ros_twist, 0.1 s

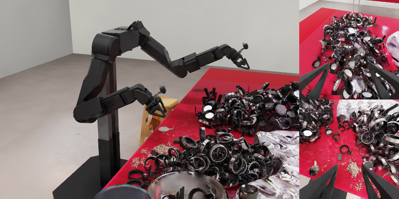R 459 -259 198, 72 21 -67, 26 -97 -2, 60. L 776 416 312, 74 28 -62, 34 -94 -1, 99. Base. Camera 951 -1727 835, -34 88 -34, 93 36 0

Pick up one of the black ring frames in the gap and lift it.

right_twist: {linear: {x: 0.096, y: -0.031, z: -0.135}, angular: {x: 0.15, y: -0.05, z: -0.92}}
right_gripper: {position: 0.060}
left_twist: {linear: {x: 0.000, y: 0.000, z: 0.000}, angular: {x: 0.00, y: 0.00, z: 0.00}}
left_gripper: {position: 0.100}
cmd_vel: {linear: {x: 0.000, y: 0.000}, angular: {z: 0.00}}
